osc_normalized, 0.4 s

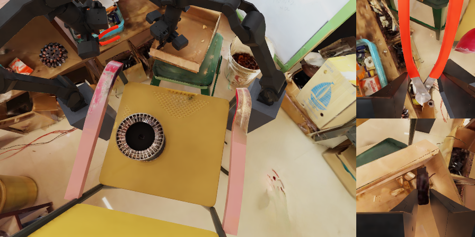R 227 32 138, -18 31 -93, 74 67 8, 12. L 158 248 279, 17 -15 -97, -98 -13 -15, 35. Camera -294 -11 903, 25 -1 -97, -3 -100 0

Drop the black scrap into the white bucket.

[0.208, -0.558, 0.161, -0.117, 0.010, -0.187, 0.83, 0.000, 0.000, 0.000, 0.000, 0.000, 0.000, 1.00]
